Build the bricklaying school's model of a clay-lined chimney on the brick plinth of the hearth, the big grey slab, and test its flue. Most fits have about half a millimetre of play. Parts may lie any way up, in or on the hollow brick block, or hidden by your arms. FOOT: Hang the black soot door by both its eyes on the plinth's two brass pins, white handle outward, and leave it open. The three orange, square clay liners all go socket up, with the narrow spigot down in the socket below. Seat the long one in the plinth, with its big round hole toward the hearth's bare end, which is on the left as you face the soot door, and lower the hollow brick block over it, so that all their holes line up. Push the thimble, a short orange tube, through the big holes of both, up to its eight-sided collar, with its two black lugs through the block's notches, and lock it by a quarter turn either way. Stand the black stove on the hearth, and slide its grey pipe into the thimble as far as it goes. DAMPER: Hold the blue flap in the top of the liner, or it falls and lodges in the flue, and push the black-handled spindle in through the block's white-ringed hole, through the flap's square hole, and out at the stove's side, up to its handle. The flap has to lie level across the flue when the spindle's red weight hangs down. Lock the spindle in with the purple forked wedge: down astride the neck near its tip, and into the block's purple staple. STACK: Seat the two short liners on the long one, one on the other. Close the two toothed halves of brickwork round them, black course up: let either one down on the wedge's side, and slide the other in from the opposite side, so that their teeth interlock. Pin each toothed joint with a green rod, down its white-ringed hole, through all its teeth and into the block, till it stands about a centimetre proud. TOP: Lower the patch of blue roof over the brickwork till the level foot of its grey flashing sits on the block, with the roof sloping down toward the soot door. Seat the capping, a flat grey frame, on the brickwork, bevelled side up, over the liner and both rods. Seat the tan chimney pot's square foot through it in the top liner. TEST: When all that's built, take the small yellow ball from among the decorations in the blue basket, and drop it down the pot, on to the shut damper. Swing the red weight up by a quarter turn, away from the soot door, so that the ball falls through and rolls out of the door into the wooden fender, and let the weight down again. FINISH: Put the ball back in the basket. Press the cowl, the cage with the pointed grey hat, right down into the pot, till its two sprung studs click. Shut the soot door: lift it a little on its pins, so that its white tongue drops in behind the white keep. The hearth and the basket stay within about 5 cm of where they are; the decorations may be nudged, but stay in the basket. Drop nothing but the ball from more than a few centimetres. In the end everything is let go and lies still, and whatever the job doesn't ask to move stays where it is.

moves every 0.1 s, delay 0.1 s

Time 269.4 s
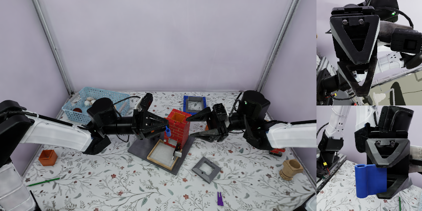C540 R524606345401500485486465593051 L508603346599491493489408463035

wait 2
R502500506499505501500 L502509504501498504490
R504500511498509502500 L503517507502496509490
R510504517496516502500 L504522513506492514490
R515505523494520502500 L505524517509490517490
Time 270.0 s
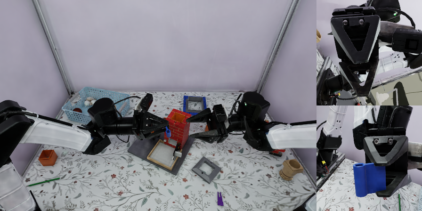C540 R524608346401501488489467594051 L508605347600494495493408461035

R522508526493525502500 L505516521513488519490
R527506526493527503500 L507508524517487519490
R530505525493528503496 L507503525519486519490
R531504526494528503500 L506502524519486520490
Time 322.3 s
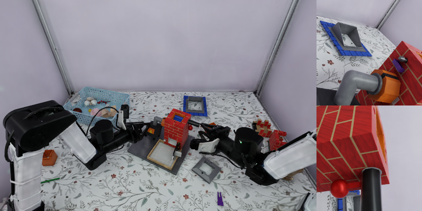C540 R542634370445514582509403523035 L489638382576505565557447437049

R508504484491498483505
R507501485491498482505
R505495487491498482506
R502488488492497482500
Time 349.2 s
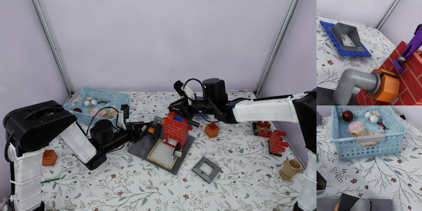C540 R512624391417535543545498589019 L489638382576505565557447437049

R500504499
R500504499
R500504499
R501504499
R500504499
R501504499
R501504498
R501502498
R500501498
R500499498
R500497498
R499496498
R499495497
R498496497
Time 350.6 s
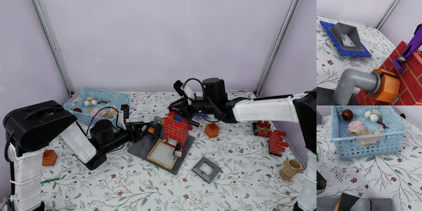C540 R512624391417536543545498589019 L489638382576505565557447437049

R498496496
R498496496
R498496496
R498496496
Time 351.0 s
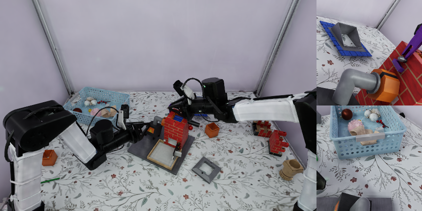C540 R512624391417536543546498589019 L489638382576505565557447437049

R498495497501499501500
R498496497
R499498498
R499500498
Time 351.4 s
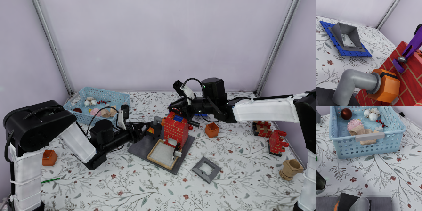C540 R512624391418536544546498589020 L489638382576505565557447437049

R500502498
R500503497
R500504497
R500504497
R500504497
R500504497
R500504497
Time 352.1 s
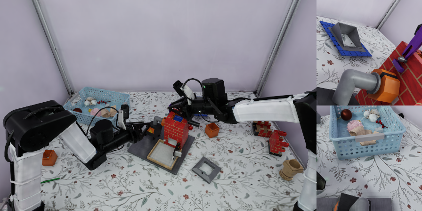C540 R512624391418536544546498589020 L489638382576505565557447437049

R500504498
R500504498
R500504497
R500504498
R500504498
R500504498
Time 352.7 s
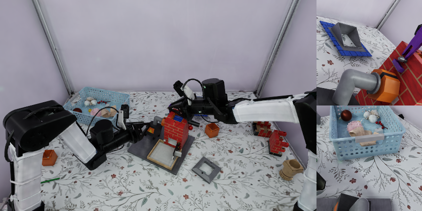C540 R512624391417535544546498589020 L489638382576505565557447437049

R500504498
R500504498
R500504498
R500504497498499500500
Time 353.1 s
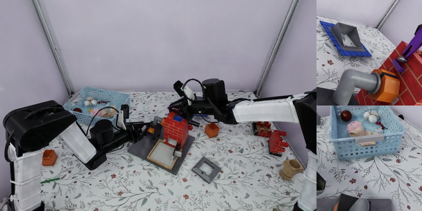C540 R512624391417535544546498589020 L489638382576505565557447437049

R500504497
R500503498
R500501498
R500499498
R500497498498499499500
R499495498
R499493499
R499492499499499500500
R499492499
R499491499
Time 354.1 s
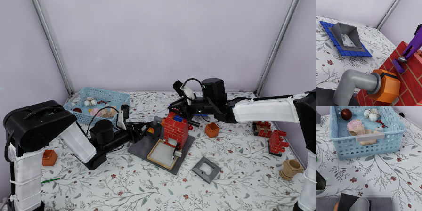C540 R512624391418536544546498589020 L489638382576505565557447437049

R499491499
R499492499
R499492499
R499492499
R499492499
R499492499
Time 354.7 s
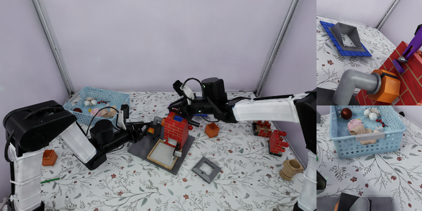C540 R512624391418537544546499589020 L489638382576505565557447437049

R499492499
R499492499
R499492499
R499493499
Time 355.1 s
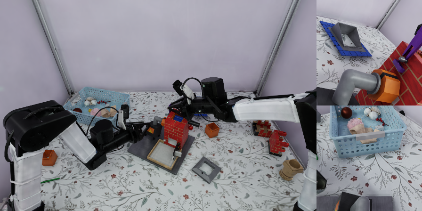C540 R512624391418538543546499589020 L489638382576505565557447437049

R499493499
R499493499
R499493499
R499493499
R499491502504500502500
R499490503504500502500
R499490503504500502500
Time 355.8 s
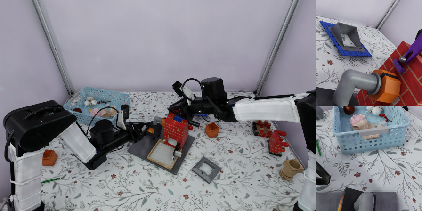C540 R512625390418540541546501589020 L489638382576505565557447437049

R499490503505500502500
R499491503505500502500
R498494503505500502500
R498496503505500502500
R498499502504500502500
R498501502504500502500
R498503502504500501500
R499504502503500501500
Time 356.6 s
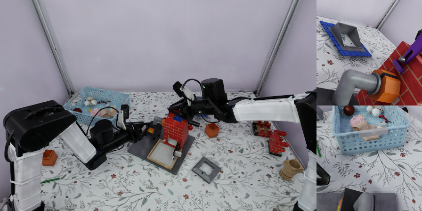C540 R512625390418538542546500589019 L489638382576505565557447437049

R499505502
R498507502
R498508502
R498510503
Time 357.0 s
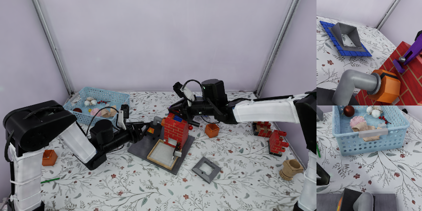C540 R512625390417537542546500589019 L489638382576505565557447437049

R499512502
R499514502
R499515502
R499516502500501499500
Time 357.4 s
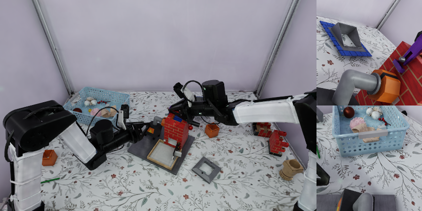C540 R512626390417536543546499589019 L489638382576505565557447437049

R499516502
R499516502
R499516502
R499515502
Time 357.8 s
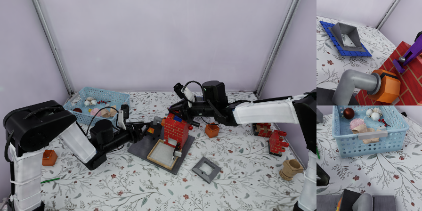C540 R512626389417535543546499589019 L489638382576505565557447437049

R499515502
R499514502
R499509502
R500504501
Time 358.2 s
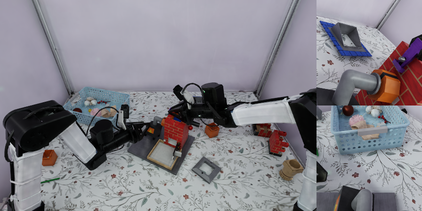C540 R512628390417536543546499589019 L489638382576505565557447437049

R500504501
R500504501
R500504501
R500504501
R500504501
R500504501
R500504500
R500504500
R500504500
R500503500499500500515
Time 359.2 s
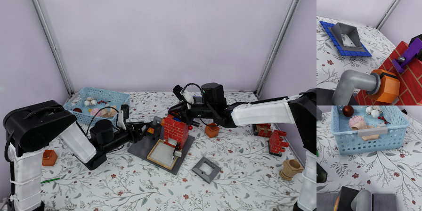C540 R512628390417536543546499589019 L489638382576505565557447437049

R500501500500500500515
R500501499499500500511
R501502498
R503502496497499498500
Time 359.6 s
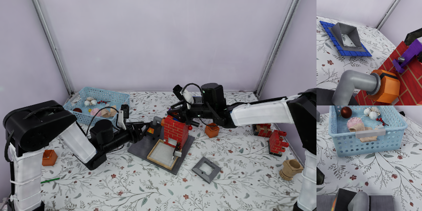C540 R511628391417535544546498589033 L489638382576505565557447437049

R505502494496499498500
R510496491496498497500
R515490488496498497500
R523483484495499497500
R530477482495500497500
R539472480495503497505
R544467482496506497505
